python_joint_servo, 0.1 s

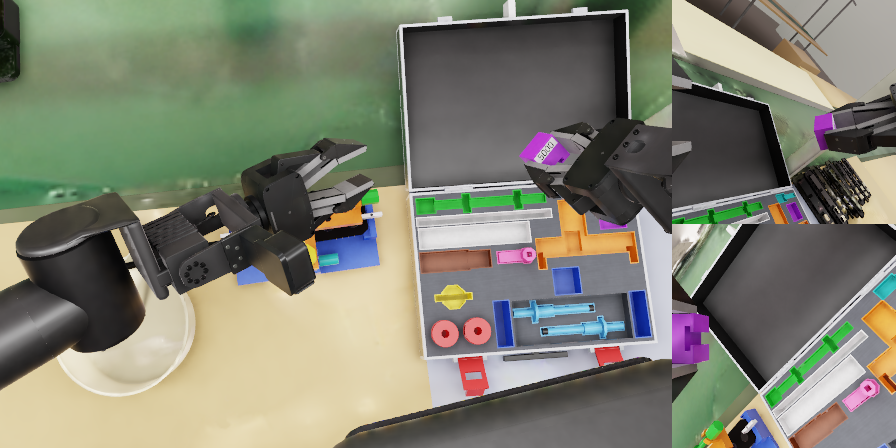R joints -107 -79 122 -145 71 -43 43, 307 -210 268, 43 20 -88, -61 78 -12, 34. L joints -53 57 -96 -113 8 -9 1, 350 -7 235, 29 -91 -30, -77 -4 -63, 37. Camera 190 50 904, 15 -3 -99, -22 -98 0
right.servo_j([-1.863, -1.375, 2.125, -2.527, 1.243, -0.756, 0.746])
right.gripper.move(0.034)
left.servo_j([-0.919, 0.988, -1.676, -1.976, 0.134, -0.158, 0.025])
left.gripper.move(0.037)

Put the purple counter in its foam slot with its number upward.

right.servo_j([-1.798, -1.389, 2.087, -2.502, 1.203, -0.772, 0.812])
right.gripper.move(0.000)
left.servo_j([-0.948, 0.988, -1.674, -2.017, 0.183, -0.071, -0.039])
left.gripper.move(0.035)
